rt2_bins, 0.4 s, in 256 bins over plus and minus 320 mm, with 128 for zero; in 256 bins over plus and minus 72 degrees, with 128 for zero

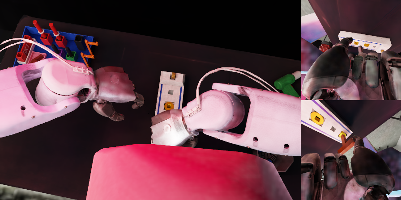R 276 7 121, -9 0 -100, -2 -100 0, 73, tips -61 -47 201, -61 -137 202, -28 -75 101, -8 -76 93, 11 -84 84. L 363 123 147, -12 -13 -99, 74 -67 0, 31, tips -49 74 196, -47 114 194, -28 79 96, -7 80 91, 13 87 82. Camera 172 37 790, 34 4 -94, 13 -99 0

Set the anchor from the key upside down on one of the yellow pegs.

0 128 128 148 128 128 124 173 128 128 128 128 128 128 128 128 128 128 128 128 128 128 128 128 128 128 128 128 128 166 128 128 128 128 128 128 128 128 128 128 128 128 128 128 128
